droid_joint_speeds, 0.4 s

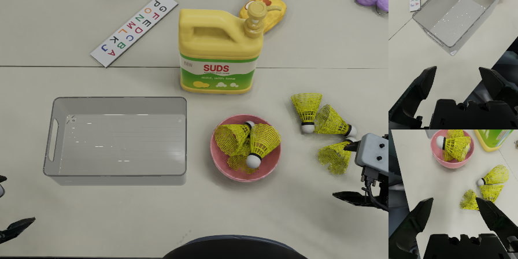R joints -33 -55 8 21 6 6 83, 290 -215 86, 20 62 -76, 96 -29 1, 82. L joints 17 60 34 4 -16 13 -74, 194 335 101, 48 -42 -77, -72 -69 -6, 82. Camera 77 31 742, 38 3 -92, 8 -100 0

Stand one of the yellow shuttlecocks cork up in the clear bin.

[-0.39, -0.24, 0.59, 0.01, -0.44, -0.68, -0.24, 0.08, 0.00, 0.00, 0.00, 0.00, 0.00, 0.00, 0.00, 0.00]
